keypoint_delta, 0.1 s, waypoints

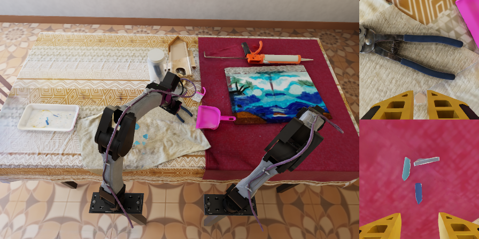R 483 905 396, 2 100 1, 68 -1 -73, 32. L -16 864 563, 24 92 32, 81 -1 -59, 8. Camera 955, 1 87 50, 100 -1 0

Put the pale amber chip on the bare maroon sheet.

R500500500500501500499501500 L563479462510493505528492501
